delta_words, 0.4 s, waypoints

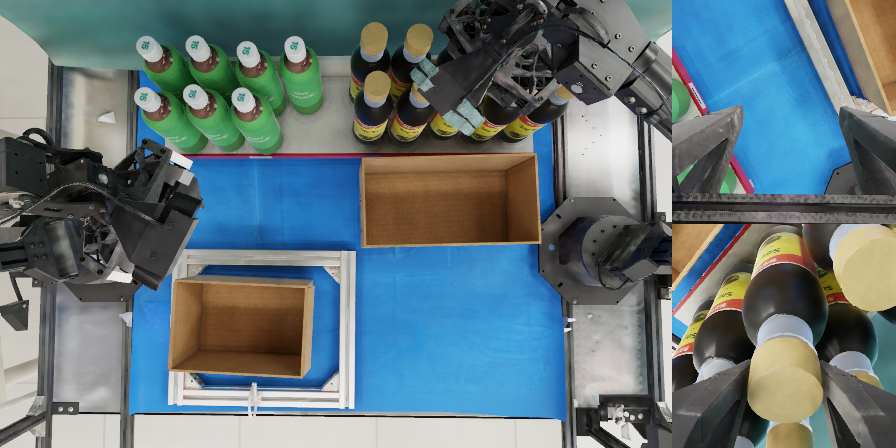R 180 573 229, 0 100 0, -69 0 72, 34. L -202 535 30, 31 94 -15, -45 0 -89, 53. Camera 870, -2 100 6, 100 2 0

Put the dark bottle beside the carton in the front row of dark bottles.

R right 3 down 11 near 2 tipaway 0 close 34 L near 1 tipaway 0 open 1
